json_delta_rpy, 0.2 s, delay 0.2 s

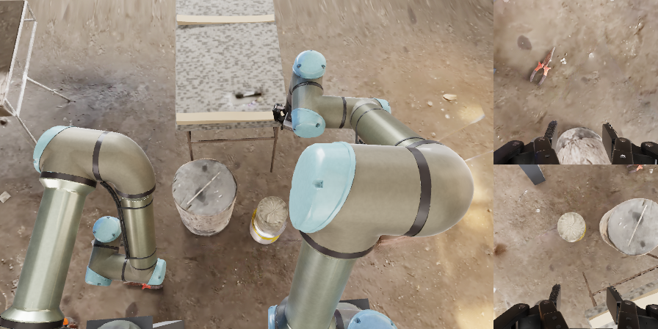R 591 -223 899, -1 -1 -100, 42 91 -1, 54. L 355 371 539, 11 8 -99, 89 43 14, 53. Camera 83 -8 1866, 38 -6 -92, -7 -100 4

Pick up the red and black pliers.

{"right": {"position": {"x": 16.8, "y": 9.0, "z": -31.9}, "rotation": {"roll": 0.7, "pitch": 2.1, "yaw": -1.7}, "grip": 0.54}, "left": {"position": {"x": -13.2, "y": 2.3, "z": -56.2}, "rotation": {"roll": 1.4, "pitch": 1.8, "yaw": -4.3}, "grip": 0.51}}
